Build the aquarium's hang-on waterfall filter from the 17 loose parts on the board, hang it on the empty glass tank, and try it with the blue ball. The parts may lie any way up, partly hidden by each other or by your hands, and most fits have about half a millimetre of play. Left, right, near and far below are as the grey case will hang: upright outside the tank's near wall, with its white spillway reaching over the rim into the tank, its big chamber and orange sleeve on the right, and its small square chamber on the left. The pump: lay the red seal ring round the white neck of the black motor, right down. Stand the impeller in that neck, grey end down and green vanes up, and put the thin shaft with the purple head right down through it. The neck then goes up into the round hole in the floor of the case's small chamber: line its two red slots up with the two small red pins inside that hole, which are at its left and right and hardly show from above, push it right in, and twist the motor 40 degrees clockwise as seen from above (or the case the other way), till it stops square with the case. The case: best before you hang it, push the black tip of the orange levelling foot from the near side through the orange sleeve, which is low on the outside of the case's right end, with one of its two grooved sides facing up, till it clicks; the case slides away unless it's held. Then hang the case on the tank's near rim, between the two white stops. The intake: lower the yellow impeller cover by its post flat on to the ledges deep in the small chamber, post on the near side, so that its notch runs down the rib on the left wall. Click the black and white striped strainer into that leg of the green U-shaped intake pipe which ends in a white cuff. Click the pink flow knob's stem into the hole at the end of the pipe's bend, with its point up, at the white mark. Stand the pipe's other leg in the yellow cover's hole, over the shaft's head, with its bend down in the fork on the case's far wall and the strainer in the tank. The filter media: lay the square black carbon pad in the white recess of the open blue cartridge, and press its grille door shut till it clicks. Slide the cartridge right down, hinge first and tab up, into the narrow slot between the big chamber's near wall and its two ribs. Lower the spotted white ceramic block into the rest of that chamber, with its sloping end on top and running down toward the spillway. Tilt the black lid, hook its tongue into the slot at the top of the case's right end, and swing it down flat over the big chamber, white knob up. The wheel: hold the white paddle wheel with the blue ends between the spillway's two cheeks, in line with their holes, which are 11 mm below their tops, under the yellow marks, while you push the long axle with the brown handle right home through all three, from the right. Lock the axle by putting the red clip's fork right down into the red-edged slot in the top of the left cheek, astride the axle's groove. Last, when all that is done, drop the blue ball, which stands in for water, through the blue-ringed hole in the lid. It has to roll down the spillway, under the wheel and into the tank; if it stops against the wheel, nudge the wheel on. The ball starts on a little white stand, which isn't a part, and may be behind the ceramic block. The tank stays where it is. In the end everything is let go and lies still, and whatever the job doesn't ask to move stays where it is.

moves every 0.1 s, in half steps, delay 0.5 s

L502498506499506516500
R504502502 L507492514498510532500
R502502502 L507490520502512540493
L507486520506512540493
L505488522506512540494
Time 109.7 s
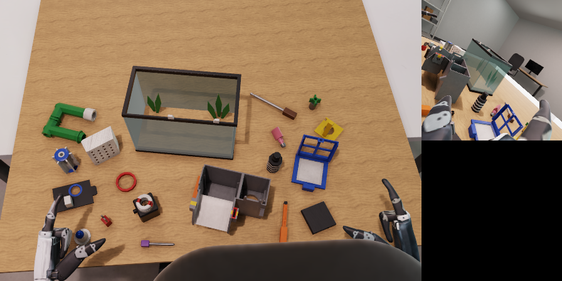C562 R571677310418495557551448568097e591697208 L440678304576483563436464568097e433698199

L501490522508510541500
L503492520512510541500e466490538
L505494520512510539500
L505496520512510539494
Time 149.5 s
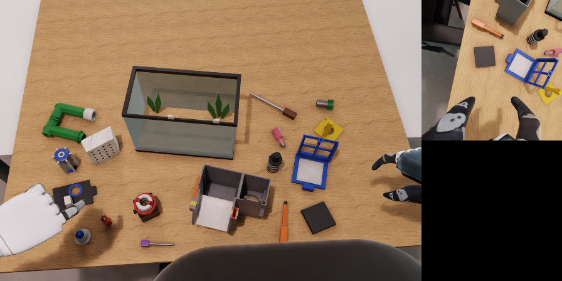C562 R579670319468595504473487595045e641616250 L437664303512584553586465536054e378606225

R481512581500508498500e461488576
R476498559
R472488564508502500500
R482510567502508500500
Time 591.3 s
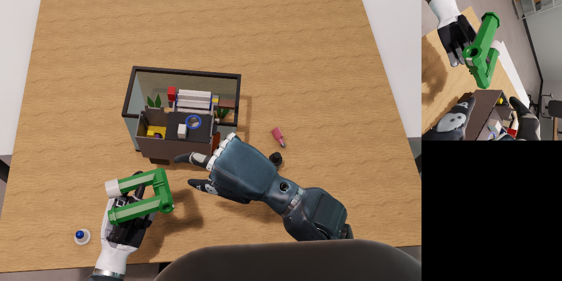C562 R489646314418553523459419542042e561694272 L470658316552432552474545585023e418695223

L514490505495488482490
L510492501499494488490
L506494498500498494490
hold
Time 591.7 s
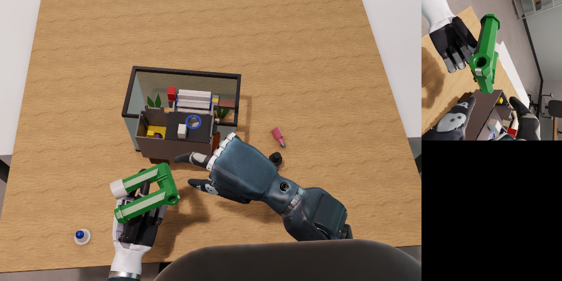C562 R489646314418553523459419542042e560694272 L473656317540429558471551581023e432701223

hold
hold
hold
hold
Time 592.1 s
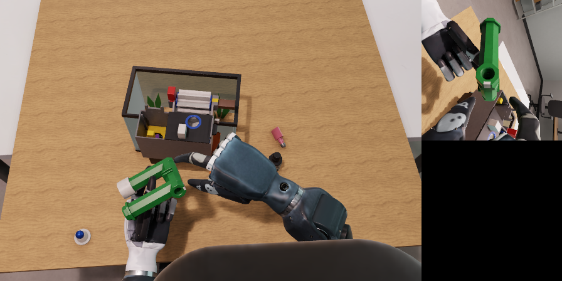C562 R489646314418553523459419542042e560694272 L474655318531428562471555579023e442704223

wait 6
R490510503
R484516505
R482516505500498502500
R484512503
R486512503
R488508503
R488506503
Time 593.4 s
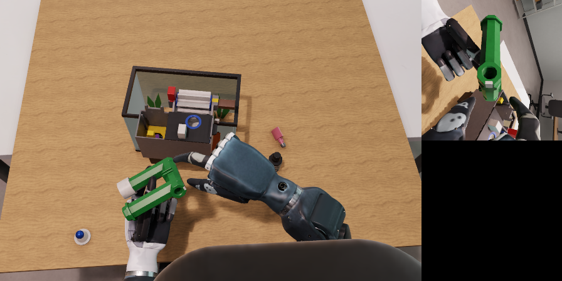C562 R488648315419553523459419542042e559694271 L474655318531428562471555578023e443704223

R486506503
R486506501
R492504500
hold
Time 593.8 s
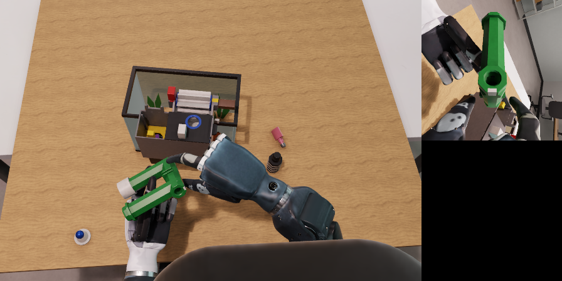C562 R485650315418553522459419542042e558695269 L474655318531428562471555578023e443704223

hold
hold
hold
hold
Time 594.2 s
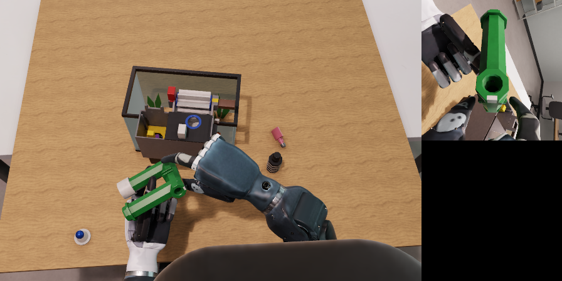C562 R483652316418553522459419542042e557695269 L474655318531428562471555578023e443704223

R500498500502500500460
R500498500502500500460
R500500502500500500480
R500500502500500500480
R500500502500502500480
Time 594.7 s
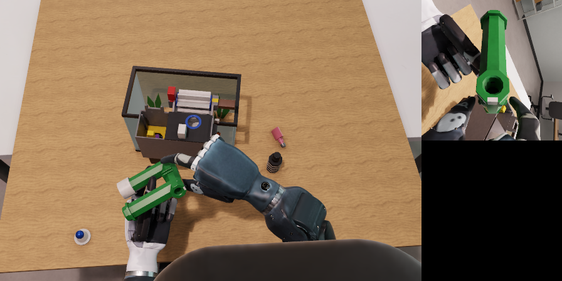C562 R483652316418553522459419542042e556695269 L474655318531428562471555578023e443704223

hold
hold
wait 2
L500500500500500500525
L500500500500500500525
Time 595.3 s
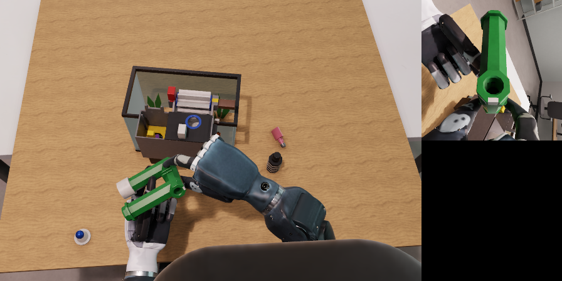C562 R483651316418552523459418541024e556695268 L474655317530427562471555578023e443704223

L500500500500500500516
L500500500500500500506
hold
hold
hold
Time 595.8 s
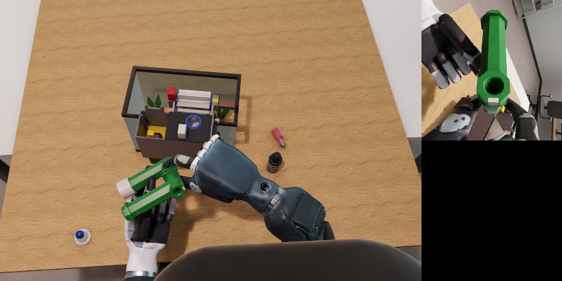C562 R483652316418553523459418541024e556695268 L474655317530427562471555578030e443704223

hold
hold
hold
hold
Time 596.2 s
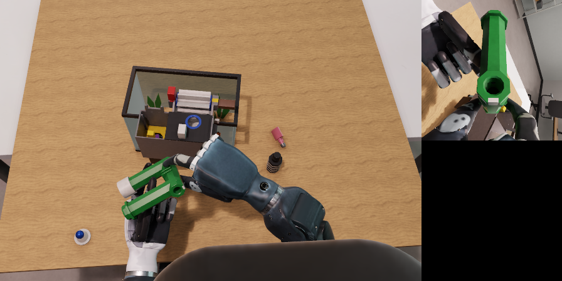C562 R483652316419553523459419541024e556695268 L474655317530427562471555578039e443704222

L495516490
L491528479
L487536479
L491526485
L493520488e514500465
L495518488e520500463
L493522490
L495518490
L495514490496500498500
